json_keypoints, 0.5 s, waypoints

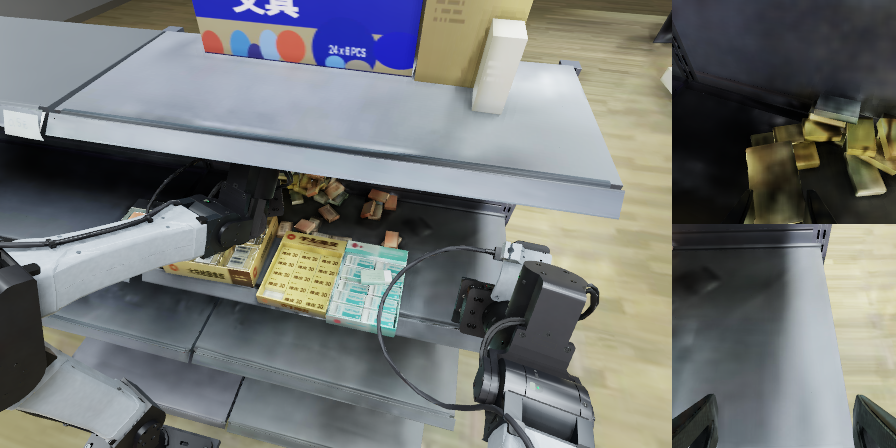R 277 -255 95, 86 -3 -52, -4 -100 0, 70. L 421 179 92, 84 34 -42, 37 -93 -1, 25. Camera -76 -99 557, 68 16 -72, 23 -97 0
{"right": {"points": [173.8, -251.4, 156.5, 278.3, -210.5, 94.7, 274.9, -300.1, 94.7]}, "left": {"points": [319.2, 138.8, 141.9, 428.7, 158.6, 91.8, 412.3, 200.1, 92.0]}}

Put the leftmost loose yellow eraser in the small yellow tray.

{"right": {"points": [173.3, -250.5, 155.9, 277.8, -210.0, 93.7, 274.0, -300.1, 93.9]}, "left": {"points": [206.9, 86.8, 144.4, 299.8, 60.3, 71.9, 303.5, 87.6, 71.9]}}
